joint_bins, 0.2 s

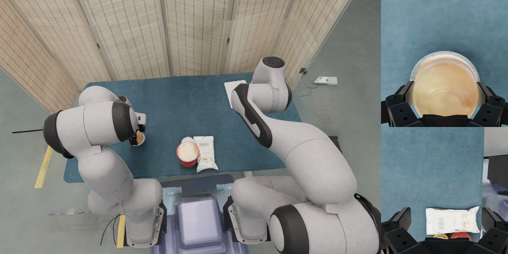R joints 0 -41 0 -153 1 112 45, 332 -243 324, 1 1 -100, -100 0 -1, 85. L joints 5 4 5 -157 -2 161 55, 389 320 67, -1 -1 -100, -100 -3 1, 71. Camera -181 20 1123, 51 0 -86, -3 -100 -1

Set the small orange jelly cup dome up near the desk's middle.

128 128 128 128 128 128 128 255 128 127 129 128 129 127 127 120
